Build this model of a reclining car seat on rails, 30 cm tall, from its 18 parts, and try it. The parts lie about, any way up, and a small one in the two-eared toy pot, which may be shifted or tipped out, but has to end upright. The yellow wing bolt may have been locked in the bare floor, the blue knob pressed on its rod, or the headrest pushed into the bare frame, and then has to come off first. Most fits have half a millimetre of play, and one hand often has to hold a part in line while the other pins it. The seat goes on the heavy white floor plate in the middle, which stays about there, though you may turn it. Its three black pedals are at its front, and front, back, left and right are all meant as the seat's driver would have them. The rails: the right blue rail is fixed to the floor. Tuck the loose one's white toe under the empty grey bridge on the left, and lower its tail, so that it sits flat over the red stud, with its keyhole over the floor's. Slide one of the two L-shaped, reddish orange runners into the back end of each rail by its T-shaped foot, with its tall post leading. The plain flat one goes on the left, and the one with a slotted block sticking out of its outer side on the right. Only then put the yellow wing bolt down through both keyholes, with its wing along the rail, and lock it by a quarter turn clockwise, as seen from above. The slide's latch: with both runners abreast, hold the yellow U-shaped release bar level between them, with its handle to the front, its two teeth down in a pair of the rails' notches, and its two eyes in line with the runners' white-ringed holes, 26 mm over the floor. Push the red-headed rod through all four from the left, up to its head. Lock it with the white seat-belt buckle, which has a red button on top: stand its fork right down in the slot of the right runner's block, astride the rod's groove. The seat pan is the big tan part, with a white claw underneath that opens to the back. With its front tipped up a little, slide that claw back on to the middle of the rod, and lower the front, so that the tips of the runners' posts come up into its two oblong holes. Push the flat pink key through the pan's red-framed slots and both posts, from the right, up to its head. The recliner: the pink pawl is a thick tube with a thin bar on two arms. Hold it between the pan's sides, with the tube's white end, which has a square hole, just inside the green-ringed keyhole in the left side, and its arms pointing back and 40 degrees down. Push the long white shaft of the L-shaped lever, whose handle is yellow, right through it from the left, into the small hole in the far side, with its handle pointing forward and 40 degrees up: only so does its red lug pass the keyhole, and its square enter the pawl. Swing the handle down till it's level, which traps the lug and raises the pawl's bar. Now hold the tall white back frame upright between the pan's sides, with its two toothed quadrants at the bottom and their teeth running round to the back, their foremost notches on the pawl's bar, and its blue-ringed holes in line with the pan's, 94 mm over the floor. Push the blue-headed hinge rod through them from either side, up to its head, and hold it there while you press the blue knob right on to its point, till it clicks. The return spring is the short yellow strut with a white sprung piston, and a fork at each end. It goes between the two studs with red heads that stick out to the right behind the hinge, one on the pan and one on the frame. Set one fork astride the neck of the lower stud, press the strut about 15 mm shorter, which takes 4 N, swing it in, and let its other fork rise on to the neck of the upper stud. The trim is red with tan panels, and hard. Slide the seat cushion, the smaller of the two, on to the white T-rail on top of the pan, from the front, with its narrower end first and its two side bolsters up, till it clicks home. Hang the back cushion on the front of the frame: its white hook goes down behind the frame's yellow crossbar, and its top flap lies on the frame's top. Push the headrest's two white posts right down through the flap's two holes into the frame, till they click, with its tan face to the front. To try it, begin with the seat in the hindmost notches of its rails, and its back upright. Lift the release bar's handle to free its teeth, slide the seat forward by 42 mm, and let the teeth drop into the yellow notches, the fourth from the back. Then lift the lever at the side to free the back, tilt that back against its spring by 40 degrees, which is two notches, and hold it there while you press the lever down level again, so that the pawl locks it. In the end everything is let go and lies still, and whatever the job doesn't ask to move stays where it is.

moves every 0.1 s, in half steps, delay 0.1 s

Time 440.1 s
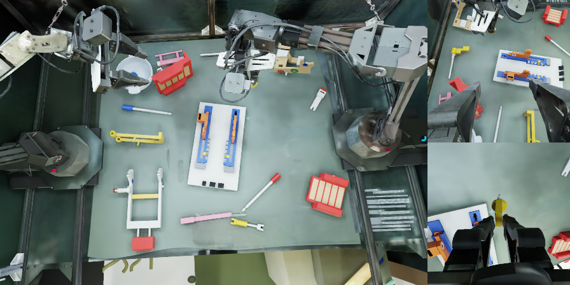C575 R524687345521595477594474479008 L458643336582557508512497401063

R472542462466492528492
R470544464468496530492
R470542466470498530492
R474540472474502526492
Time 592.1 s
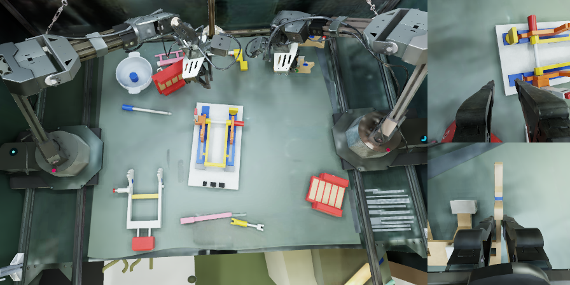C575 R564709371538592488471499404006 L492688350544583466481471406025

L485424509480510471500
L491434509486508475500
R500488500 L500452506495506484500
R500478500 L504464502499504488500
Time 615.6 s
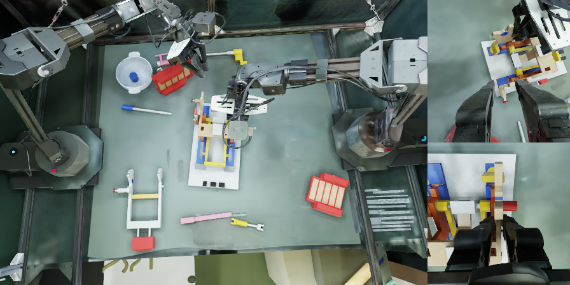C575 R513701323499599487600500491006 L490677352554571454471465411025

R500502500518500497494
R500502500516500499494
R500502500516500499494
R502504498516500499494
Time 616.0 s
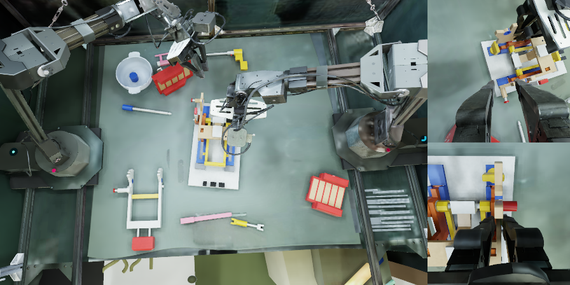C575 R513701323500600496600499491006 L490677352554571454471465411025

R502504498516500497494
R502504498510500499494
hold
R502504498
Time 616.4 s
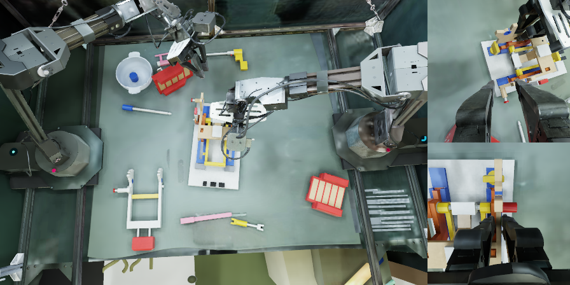C575 R513701323501600501600500490006 L490677352554571454471465411025

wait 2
R502504496
R502504496
R502504498
hold
R500502496
R500502496
R500502496
hold
R502502496
R500502494
R502504494504498498494
R500504492506500498494
R502506492510500499494
R501504490512498499494
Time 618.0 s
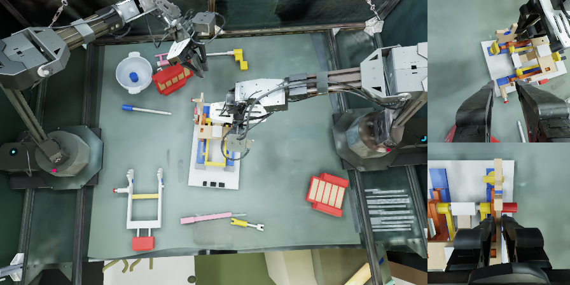C575 R513701323501600504599500490006 L490677352554571454471465411025

R503506490514498499494
R501506490514498499494
R501506490508498499494
R503506490
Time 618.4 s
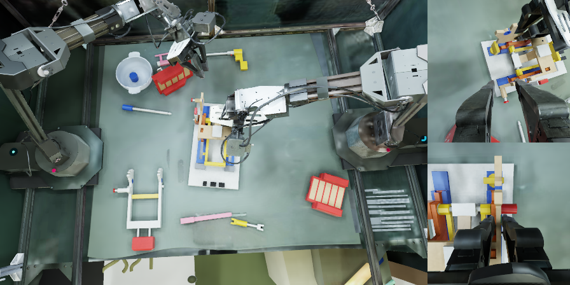C575 R513701323501599512600500490006 L490677352554571454471465411025

R501506490
R501506490
R503506490
R501504490
R503506488
R503506488
R503508490
R503506490
R501504490
R503506488
R503506490
R503506488
R501506490
R503506490
R501506490
R503506490
R503506488
R501506490
R501504490
R501504490
R501502490496498498494
R500500492494498500494
R498498494492500500494
R499498492494500500494
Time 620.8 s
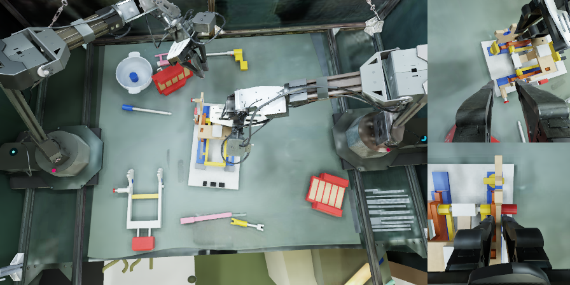C575 R513701323501600510600500490006 L490677352554571454471465411025

R500498492
R500498492
R500500492
R499500492
R500500492
R499500492
R500498492
R499498492
R499500492
R499500492
R499500492
R499498492
R499498492
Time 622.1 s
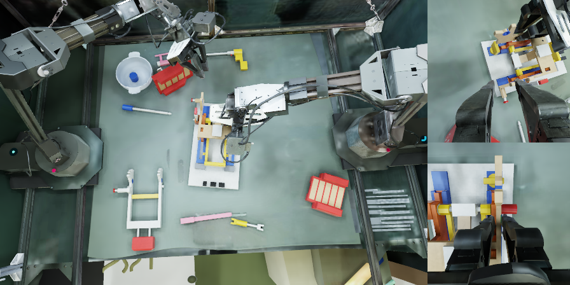C575 R513701323501600509599500490006 L490677352554571454471465411025

R498500494
R500500494
R500498494
R500500494
R500500494
R500500492
R500500492
R500500492
R500500494
R500500492
R500500494
R500500492
R501498490
R501498490
R501498488
R501498488
R501498488
R503498488
R503498488
R501498490
R501498488
R501498488
R501498488
R501498488
R501498488
R501498490
R501498490
R501498488
R501498490
R500498492
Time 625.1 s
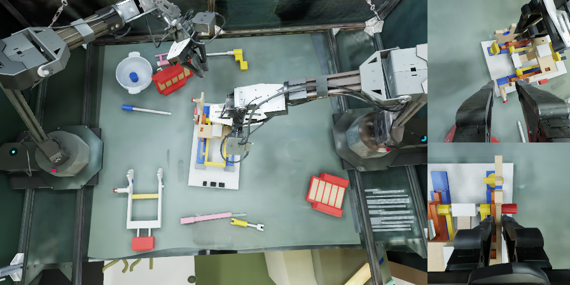C575 R513700323502600509599499489006 L490677352554571454471465411025

R500498492
R500500494
R499498492
R499498492
R500500494
R500500494
R499498492
R500500494
R500498494
R498498494
R500500492
R498498494
R498498494
R500498494
R499498492502498502494
R500500492506498500494
R499500492508498500494
R498500494508498500494
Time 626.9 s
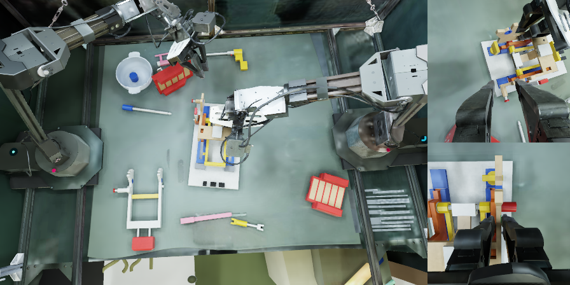C575 R513700321502599511599499490006 L490677352554571454471465411025

R500502502510498501494
R500502502512498501494
R500506502514498499494
R500506504514500499494
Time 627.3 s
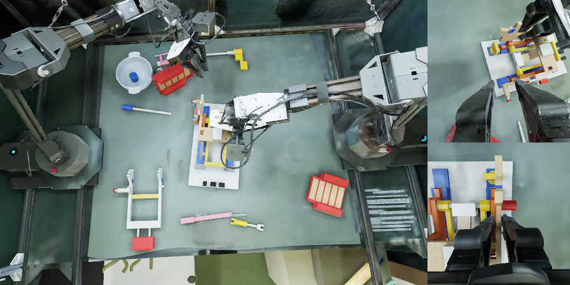C575 R513700321502599517599500490006 L490677352554571454471465411025

R500506504510500499494
R500506502
R500506504
R500506504
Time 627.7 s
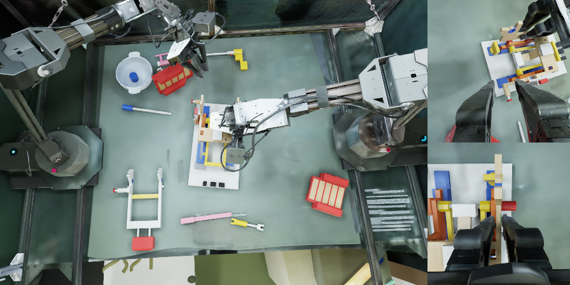C575 R513700321502598521599500490006 L490677352554571454471465411025

R500508504
R500508504
R498506502
R500506502
R500506504
R500506502
R500506504
R500506502
R498506502
R500506504
R500506506
R500506506
R500506506
R500508508
R501508508
R501508508504500498494
R499508510
R501508510
R501508512504500498494
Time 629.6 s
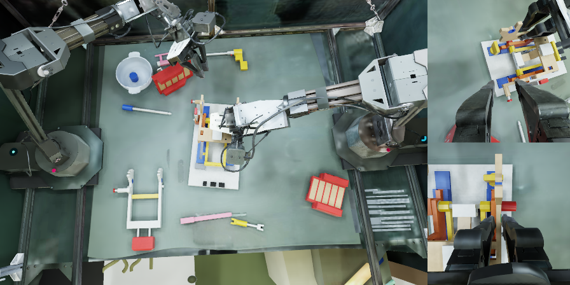C575 R513700321502598522600500490006 L490677352554571454471465411025

R499508512
R501510510
R501510510
R501508510
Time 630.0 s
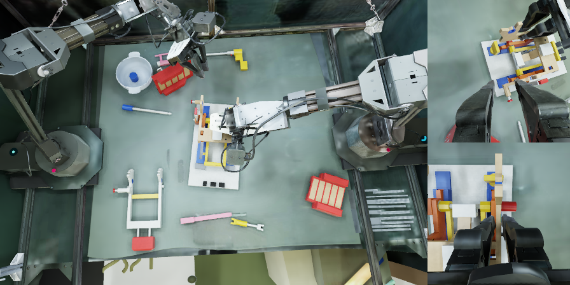C575 R513700321502597523600500491006 L490677352554571454471465411025

R501508510
R501508512
R501508512
R499508510
R499508510
R501508512
R501508510
R501508512
R501508510
R500504506500500500514
R500500500500500500510
R498496502500500500506
R498496502
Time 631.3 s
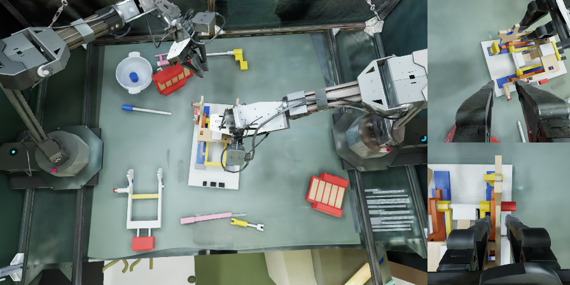C575 R514700321503597523600499491016 L490677352554571454471465411025

R496496504
R494496506
R494498506
R494496504
R496496504
R494496504
R494496506
R494496506
R494496506
R494496506
R494496506
R496498506
R496498504
R498498504
R498498504
R498498504
R498498504
R500498502
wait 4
R500500502500500500484
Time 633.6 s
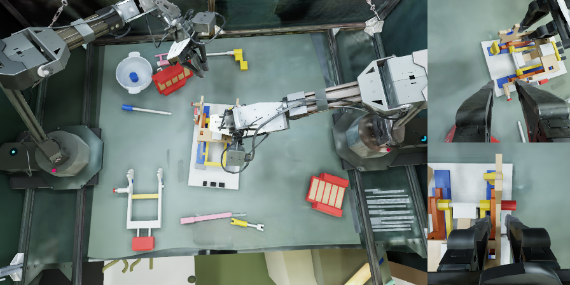C575 R513700321503597523600499491016 L490677352554571454471465411025

R500498502500500502484
R500498502500500502494
R502500504500500500494
R502498502500500500494
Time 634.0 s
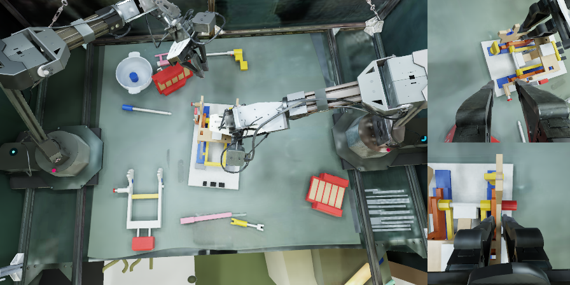C575 R513700321502597523600500491006 L490677352554571454471465411025

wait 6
R502498500
R500496502
R500494502
R500494502
R500494504
R500494508502502502494
R499496510
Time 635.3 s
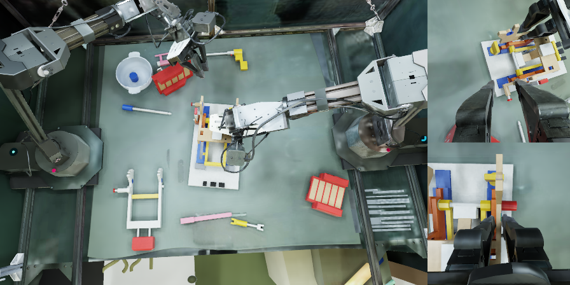C575 R513700321502597523600499492006 L490677352554571454471465411025

R499496510
R501496512502502500494
R501496514
R501498512
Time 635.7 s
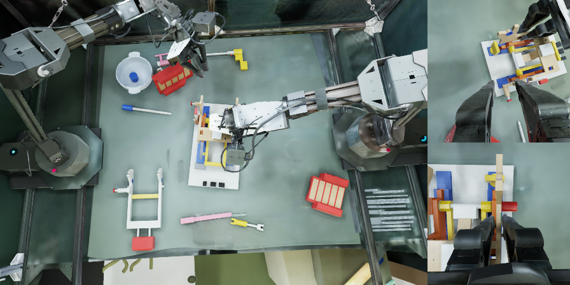C575 R513700322502597523600500492006 L490677352554571454471465411025

R501498512
R501498512
R501496512
R501496512
R501498512
R501496512
R501498512
R501496512
R501498512
R501496512
R501496512
R501498512
R501498512
R501498512
R501496512
R501498510
R501498510
R501496510
R501498508
R501496508
R503496508
R501494510
R503494508
R501494508
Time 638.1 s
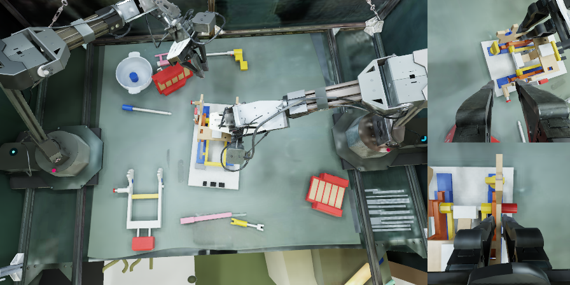C575 R513700322502597524600500491006 L490677352554571454471465411025

R504496506
R502496502
R502496494
R502496494
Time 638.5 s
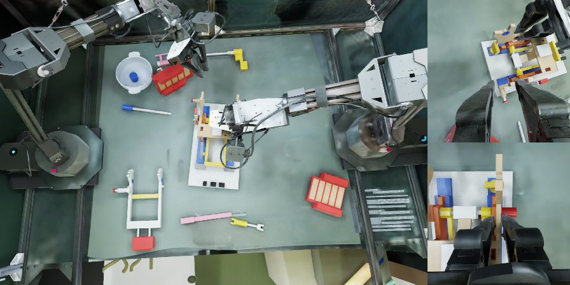C575 R513700324502597524600500490006 L490677352554571454471465411025

R500496494
R500496494
R502496494
R500494496
R500496496
R502496496
R500496496
R502496496
R502496494
R500496496
R502496494
R500496494
R502496494504498500494
R502496494506498500494
R502498492508498500494
R502498492508500500494
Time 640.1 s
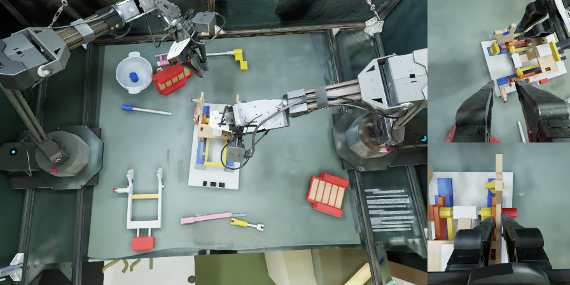C575 R513699324502596526600500491006 L490677352554571454471465411025

R502498492
R502498492
R502498494
R502498494
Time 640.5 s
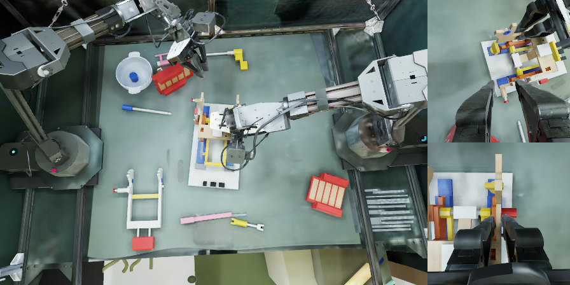C575 R513699324502596528600500491006 L490677352554571454471465411025

R502500494
R500498496
R500498496
R500500496
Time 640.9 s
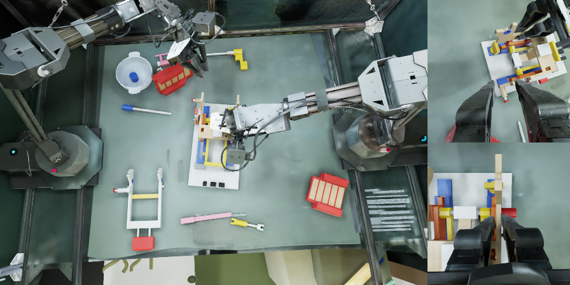C575 R514699323502596529600500490006 L490677352554571454471465411025

R500498496
R500498496
R500500496
R500500496
R500500496
R500500496
R500498496
R500500496
R500500496
R500498496
R500500496
R500498496
R500500496
R500500496
R500500496
R500500496
R500500496
R500498496
hold
R500500496
hold
R500498496
R500500496
hold
R500498496
R500498496
R498498498500498500514
R498500500500500500510
R498498502500500500507
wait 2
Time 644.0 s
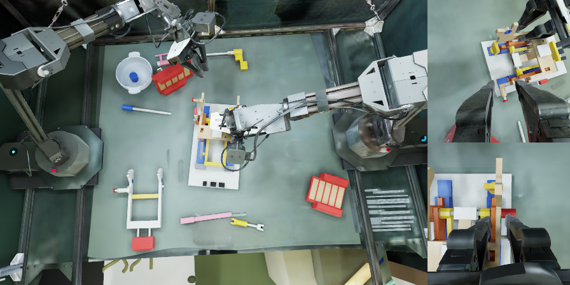C575 R514699324503596529600500490016 L490677352554571454471465411025

hold
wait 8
R500494500
R500486500
R500476498
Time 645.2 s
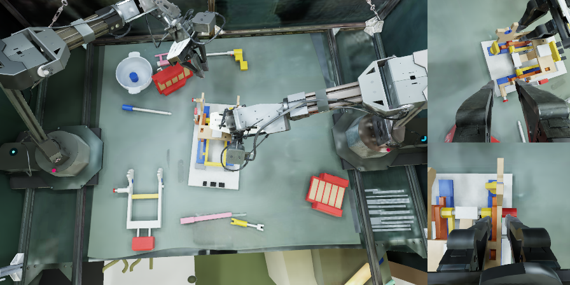C575 R513698324503596529600500491016 L490677352554571454471465411025

R498466500498500502500
R484464499488500501500
R472466498480502503500
R466474502476504502500
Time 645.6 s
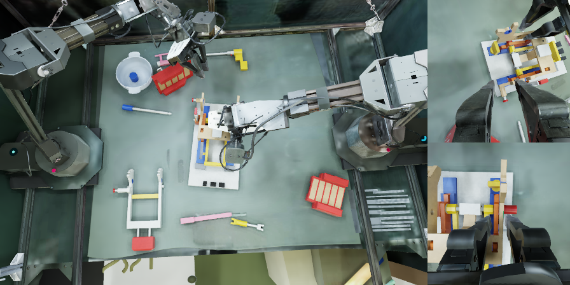C575 R511693322502597523600500492016 L490677352554571454471465411025

R464486504476504500500
R466500502482504499500
R466508502490502499500
R470514502
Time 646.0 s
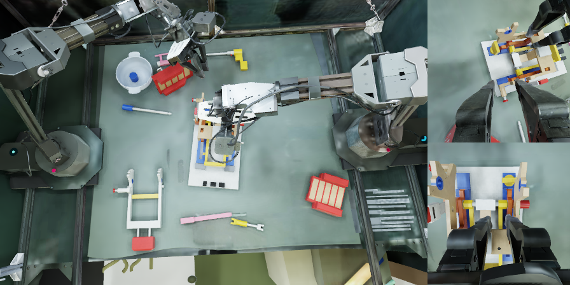C575 R505692323502599512599499490016 L490677352554571454471465411025

R472516500
R482512503
R488512501
R490512501
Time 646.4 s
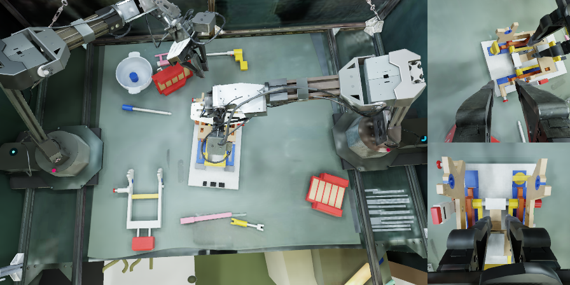C575 R501694323503599512600499490016 L490677352554571454471465411025

R494514500
R496516498
R496512494
R499508492
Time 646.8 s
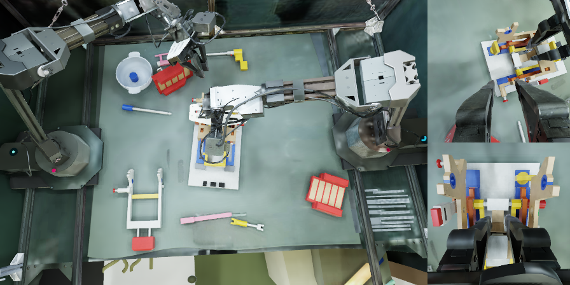C575 R500696323503599512600499490016 L490677352554571454471465411025

R499506490
R501504488
R501504488
R501502490
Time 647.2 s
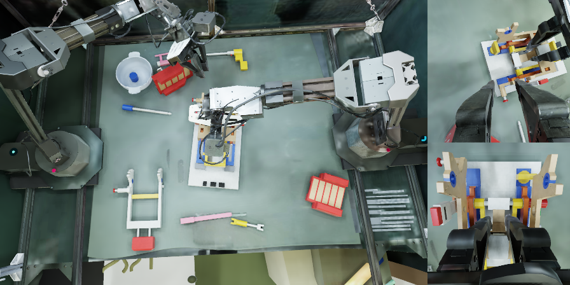C575 R500696322503599512600499490016 L490677352554571454471465411025

R501504490
R501504488
R499502488
R501502490
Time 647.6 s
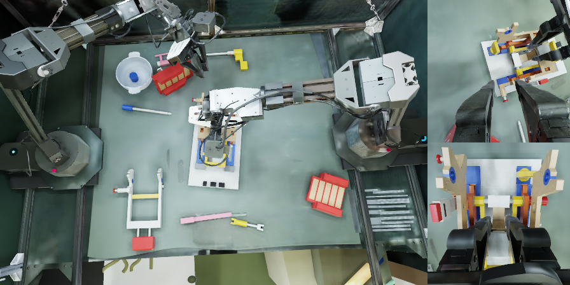C575 R500696321503599512600499490016 L490677352554571454471465411025

R500504492
R500502494
R500502492
R500500494
R500502494
R500504494
R499500492
R500502494
R498500494
R500502492
R500504494
R500502494
R500502492
R500500494
R500500494
R500502494
R500502492
R500502494
R500502494
R500504494
R500502494
R500502494
R500504492
R500502494
R500502492
R500502494
R500502494
R500502494
R500502494
R500502494
R500504494
R500502494
R498500494
R500502494
R500502494
R500502494
R500502494
R501502490
R501502490
R501502490
R499502488
R499502486
R499502488
R501502488
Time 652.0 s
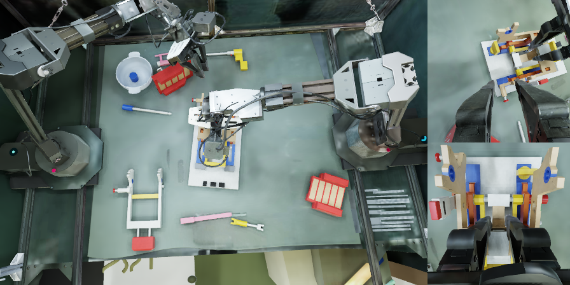C575 R500696320503599512599499490016 L490677352554571454471465411025

R501500488
R499500490
R499502490
R501502490
R501502490
R501504490
R500502492
R501502490
R501504490
R500502492
R500502492
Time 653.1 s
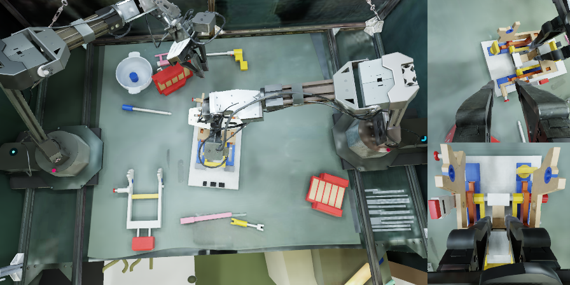C575 R500696320503599512599499490016 L490677352554571454471465411025

R500502494
R500500494
R499500492
R500502492
R500502494
R498500496
R498500500
R494502504
R488504507
R480502505
R476500506
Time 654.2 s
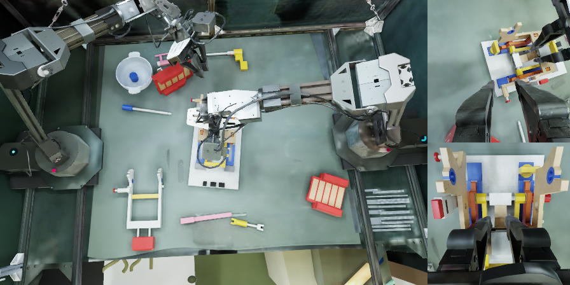C575 R498697320503599512599498490016 L490677352554571454471465411025

R481498509
R484498507
R484500507
R484500507
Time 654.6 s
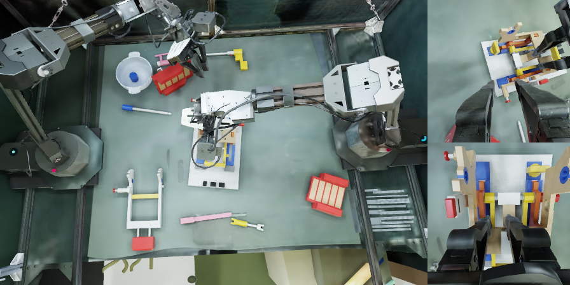C575 R494697320503599512599498490016 L490677352554571454471465411025

R490500503
R494498502
R498498500
R498498498
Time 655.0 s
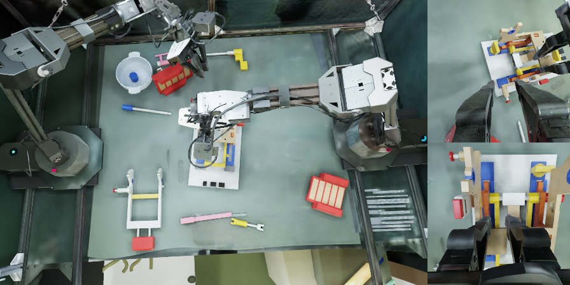C575 R493697320503599512599498490016 L490677352554571454471465411025

R498498498
R498500494
R498500494
R499498492
R499498492
R499498492
R500500494
R500500496
R498498496
R498498496
R498500496
R498500496
R498500496
R498500494
R498500496
R500498496
R500500496
R500500496
R500500494
R500500496
R500500494
hold
R502492502
R501484508
R505460512
R509438517
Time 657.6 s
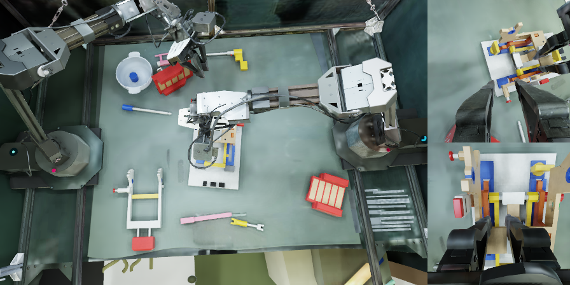C575 R493696320504599512599497490016 L490677352554571454471465411025

R513416517500502504500
R515400517500502508500
R515412517501502508500
R519414515501502508500
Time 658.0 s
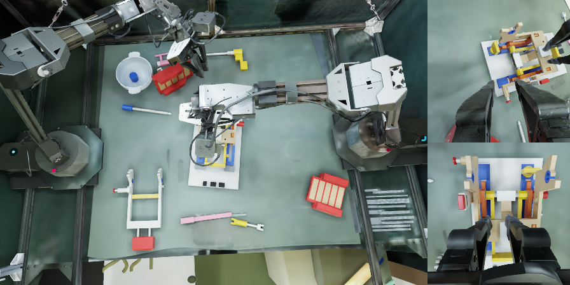C575 R496685320504599511599498490016 L490677352554571454471465411025

R523410517501502510500
R527404516501502510500
R531404514499502510500
R535406514499502510500
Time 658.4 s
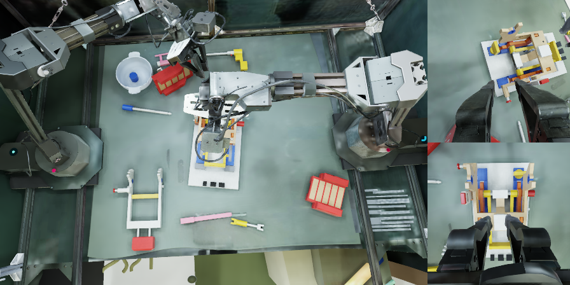C575 R500672320501599511599501489016 L490677352554571454471465411025

R537410514501502510500
R541412519501506510500
R545412519499510510500
R537434520500508508500
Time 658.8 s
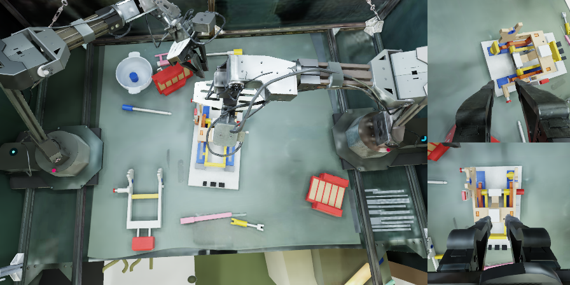C575 R506658320496599511599506488016 L490677352554571454471465411025

R528456530500520508500
R526474538498530508500
R523488546498538508500
R523498552496542506500
